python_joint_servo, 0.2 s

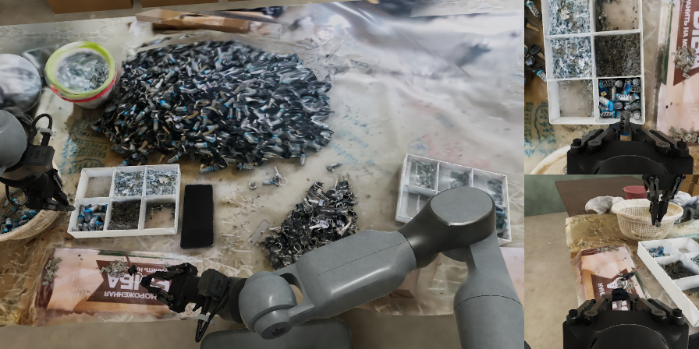R joints 7 72 -71 116 83 -21 37, 322 279 110, 30 79 -53, 94 -35 0, 21. L joints 120 35 -68 -74 -22 0 70, 508 469 119, 0 -1 -100, -100 10 0, 14. Camera 127 61 931, 46 -5 -89, -11 -99 0
right.servo_j([0.118, 1.257, -1.236, 2.033, 1.443, -0.361, 0.643])
right.gripper.move(0.021)
left.servo_j([2.089, 0.608, -1.190, -1.284, -0.385, 0.007, 1.227])
left.gripper.move(0.014)

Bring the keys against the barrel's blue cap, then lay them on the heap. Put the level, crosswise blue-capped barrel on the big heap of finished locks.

right.gripper.move(0.000)
left.servo_j([2.106, 0.629, -1.205, -1.262, -0.445, 0.027, 1.192])
left.gripper.move(0.000)
